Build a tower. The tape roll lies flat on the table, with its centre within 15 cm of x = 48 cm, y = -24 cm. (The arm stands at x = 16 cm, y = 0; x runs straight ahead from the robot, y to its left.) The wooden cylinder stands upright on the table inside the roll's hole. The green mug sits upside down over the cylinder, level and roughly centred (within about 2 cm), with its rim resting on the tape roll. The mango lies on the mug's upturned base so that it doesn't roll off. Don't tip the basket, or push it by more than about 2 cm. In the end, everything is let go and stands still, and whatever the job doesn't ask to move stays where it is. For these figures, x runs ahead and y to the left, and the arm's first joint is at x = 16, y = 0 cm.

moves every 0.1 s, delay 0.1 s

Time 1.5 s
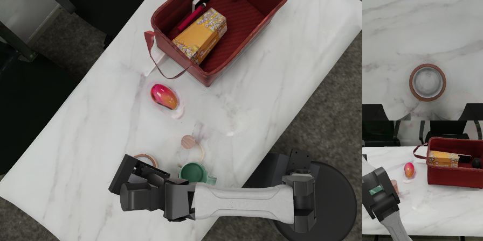C584 R470705226455588517544506590034

R482527490501505492500
R488525493501504493500
R491525495501504494500
R494524497501503494500
R495525497502503494500
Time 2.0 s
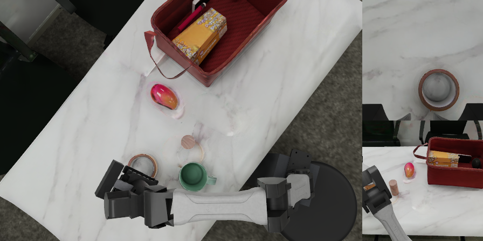C584 R465708223458589518547505588034

R496525497502502494500
R497525497502502494500
R498525498501501494500
R498525498501501494500
R499524498501501494500
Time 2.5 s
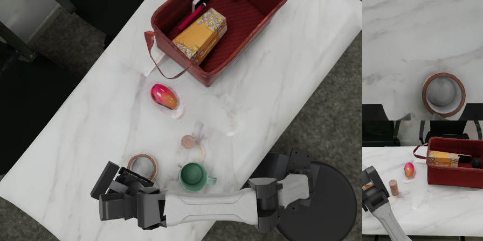C584 R462712222459589519548504587034

R500522498501501494500
R502520498501501494500
R503519499501501495500
R503519499502501495500
R504519499502501494500
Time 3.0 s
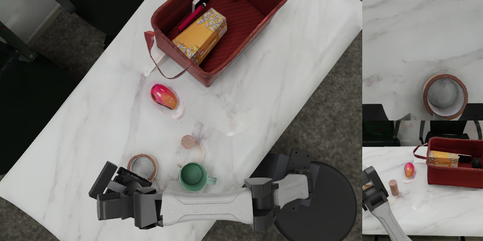C584 R461712222460590519549503587034

R504519499502501495500
R503516499501500495500
R503511500501500497500
R502506501
R501502501
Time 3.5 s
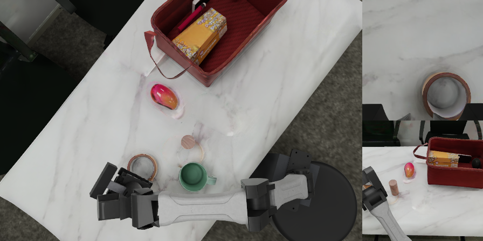C584 R462716222464591520549500587034

R501502500
R501502500
R501502500
R501502500
R501502500
R501502500
R501502500
R501502500
R501502500
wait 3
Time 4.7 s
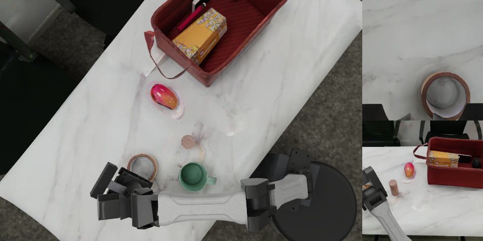C584 R462717222464591521549500587034

hold
R497509504
R494516508499501500500
R496517509
R497518508
R497516508
R497513508
